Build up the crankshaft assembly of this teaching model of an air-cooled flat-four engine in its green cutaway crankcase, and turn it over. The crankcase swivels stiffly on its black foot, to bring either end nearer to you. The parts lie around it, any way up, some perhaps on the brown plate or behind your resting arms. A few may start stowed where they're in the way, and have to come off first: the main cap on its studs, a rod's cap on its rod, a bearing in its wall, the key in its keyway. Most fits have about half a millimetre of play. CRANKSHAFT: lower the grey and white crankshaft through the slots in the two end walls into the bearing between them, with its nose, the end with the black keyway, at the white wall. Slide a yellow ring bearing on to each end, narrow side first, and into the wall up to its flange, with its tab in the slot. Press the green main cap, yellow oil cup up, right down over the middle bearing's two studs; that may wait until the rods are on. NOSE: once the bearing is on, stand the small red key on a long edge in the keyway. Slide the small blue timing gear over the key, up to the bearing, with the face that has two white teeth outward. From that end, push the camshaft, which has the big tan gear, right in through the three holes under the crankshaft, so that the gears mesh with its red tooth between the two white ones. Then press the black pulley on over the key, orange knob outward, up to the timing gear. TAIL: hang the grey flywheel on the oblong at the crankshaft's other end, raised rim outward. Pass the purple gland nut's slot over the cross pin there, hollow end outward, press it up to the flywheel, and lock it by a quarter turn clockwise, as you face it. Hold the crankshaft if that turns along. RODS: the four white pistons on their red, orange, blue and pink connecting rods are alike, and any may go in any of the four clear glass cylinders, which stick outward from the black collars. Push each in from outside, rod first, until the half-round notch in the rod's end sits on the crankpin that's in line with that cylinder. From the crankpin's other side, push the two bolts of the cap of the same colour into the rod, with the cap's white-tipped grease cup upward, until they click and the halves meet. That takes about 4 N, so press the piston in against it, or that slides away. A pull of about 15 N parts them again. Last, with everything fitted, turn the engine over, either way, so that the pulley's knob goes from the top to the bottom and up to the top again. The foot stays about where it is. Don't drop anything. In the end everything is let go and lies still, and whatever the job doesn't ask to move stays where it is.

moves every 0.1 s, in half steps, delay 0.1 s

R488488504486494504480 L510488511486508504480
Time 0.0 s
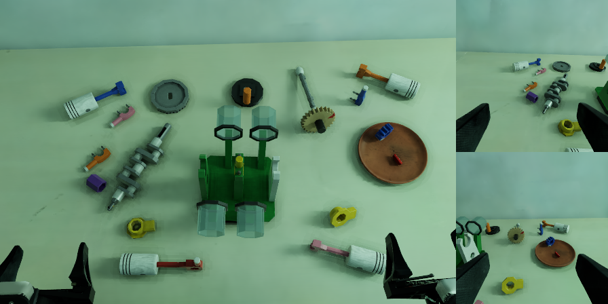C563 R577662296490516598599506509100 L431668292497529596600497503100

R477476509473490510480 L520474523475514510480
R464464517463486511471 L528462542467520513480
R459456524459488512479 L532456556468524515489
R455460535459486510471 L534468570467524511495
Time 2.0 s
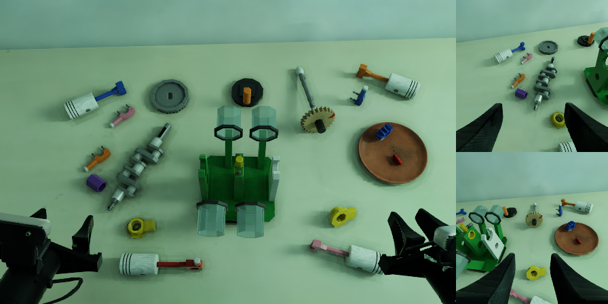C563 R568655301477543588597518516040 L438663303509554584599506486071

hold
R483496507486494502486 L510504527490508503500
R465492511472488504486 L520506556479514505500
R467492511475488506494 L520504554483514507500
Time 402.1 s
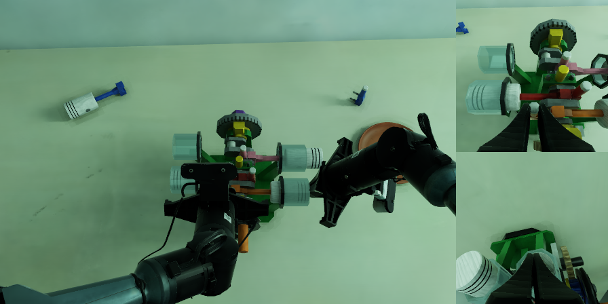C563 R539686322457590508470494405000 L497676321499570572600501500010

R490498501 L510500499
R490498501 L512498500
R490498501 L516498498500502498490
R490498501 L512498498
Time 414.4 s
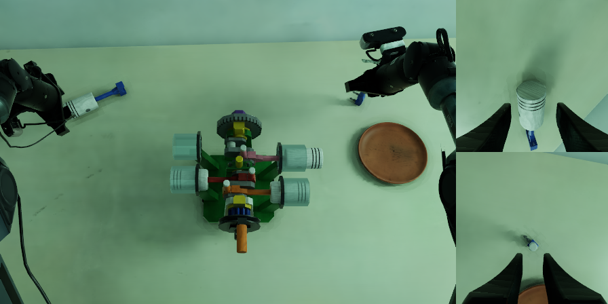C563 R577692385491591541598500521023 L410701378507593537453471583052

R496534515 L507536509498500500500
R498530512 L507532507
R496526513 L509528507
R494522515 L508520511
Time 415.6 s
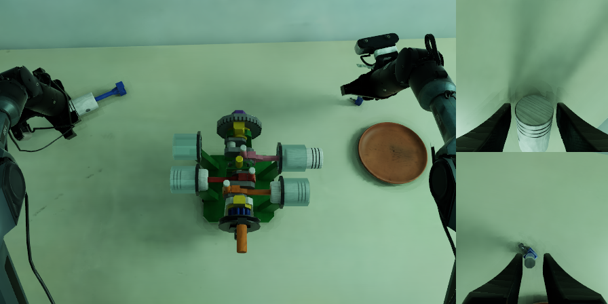C563 R578700388492591540598500520023 L410710380507593536453471584052

R495506505 L507504505
R495506505 L507504505
R495506505 L505502503
R495506505 L504502501
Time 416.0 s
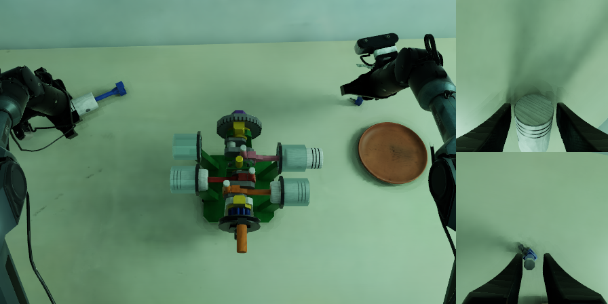C563 R578700389492591540598500520023 L411710381507593536454471584052

R496504503
R496502501
R498500500500500500485 L498500500500500500484
R498500500500500500485 L498500500500500500484
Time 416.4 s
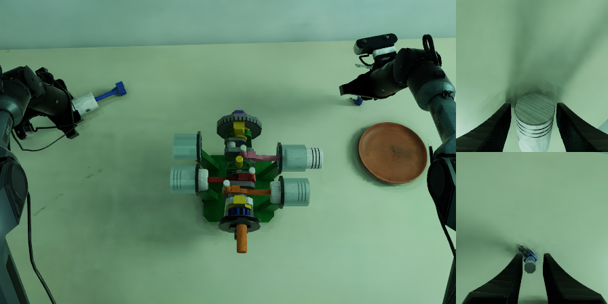C563 R577701389492591540598500520019 L411710381507593536454471584049

R500500500500500500494 L498500500500500500492
hold
hold
hold
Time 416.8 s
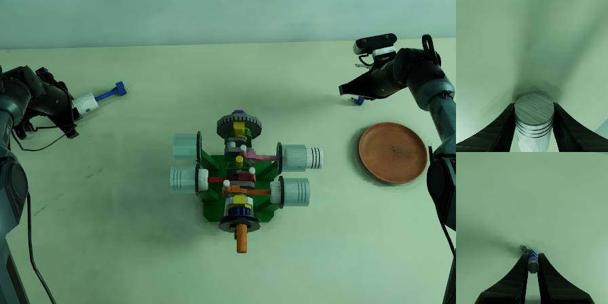C563 R577701389492591540598500520011 L411710381507593536454471584040

R500500500500500500489 L500500498500500500460
R500500500500500500489 L500500498500500500460
R500500500500500500490 L500500498498500500461
R500500500500500500490
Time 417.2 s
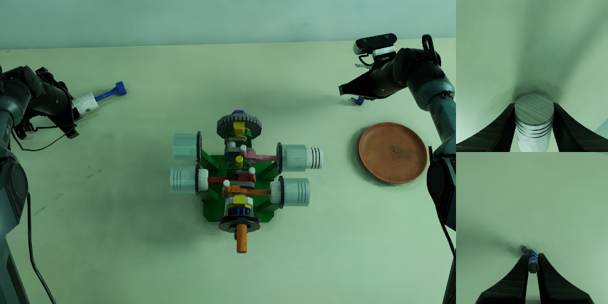C563 R577701389492591540598500520010 L411710381507593536454471584040

R500500500500500500490
hold
hold
hold
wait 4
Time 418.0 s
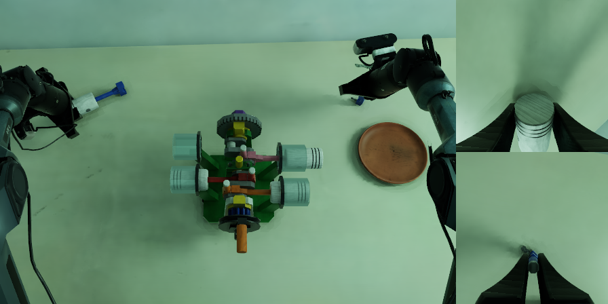C563 R577701389492591540598500520010 L411710381508593535453472584040

R498474498 L502474498
R495446497 L505448495500504500490
R478416485502496500490 L523426475500514500490
R460392475506492499490 L540406456502524502490
R451394469508490501490 L550416442504532501490
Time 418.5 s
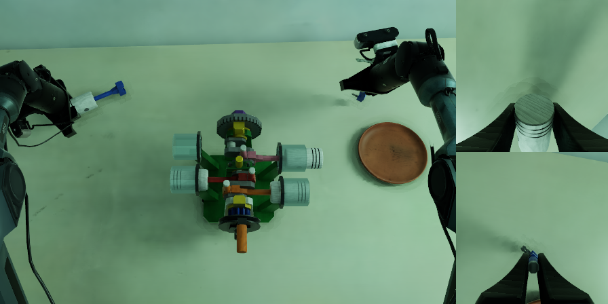C563 R576694388492591541598500521010 L412704378509594533456474586040

R450408463506490501490 L555436435502532500490
R456428460502490502490 L555454435502530498490
R457436456502490502490 L553462432502530498490
R457438452502490502490 L552464430502530498490
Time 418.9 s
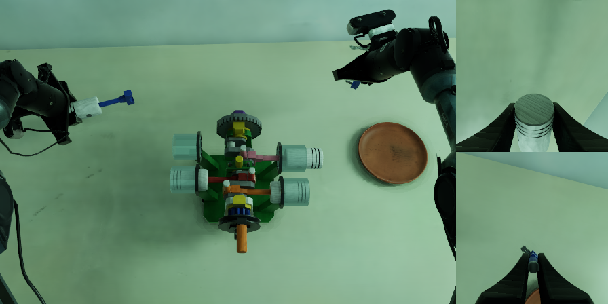C563 R568679385489588545596498527010 L420694368514594532472473592040

R457436452504490501490 L551466432502530498490
R456436448504490501490 L553470432504528497490
R456438446504488501490 L554474429504528497490
R457442444502488502490 L554476429504528497490
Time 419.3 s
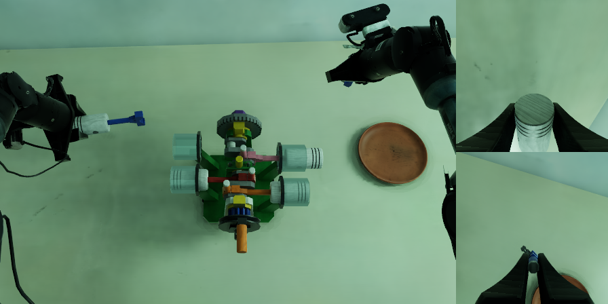C563 R561668378486587548595497532010 L427689356519594529487473595040

R455444442502488502490 L556484443506522497490
R453446438502488502490 L558492457506516497490
R453450438502486502490 L558500467506512497490
R448456437502486502490 L538498482506508497490
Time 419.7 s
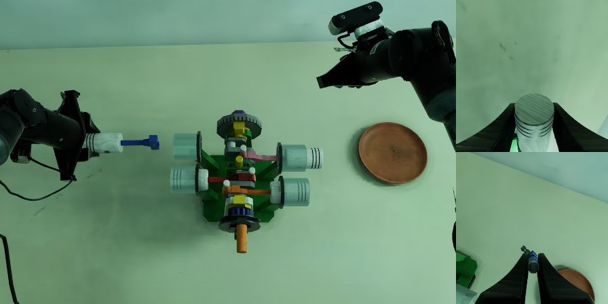C563 R553658370482585549592497539010 L436687346524594526499473596040

R446462435500484502490 L520496495506502499490
R444468435500484502490 L508494501506500499490
R439480438498482500490 L505492503506498499490
R431490441496480501490 L502494502
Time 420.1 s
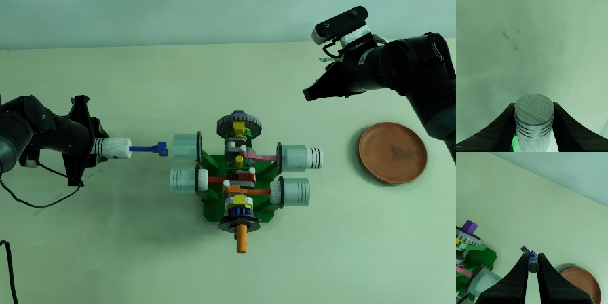C563 R544652361478584550588496547010 L440687344525593526501473596040

R429496446494480499490 L502494502
R429510454490480499490 L502496502
R426522460488480498490 L504498501
R427528468488480498490
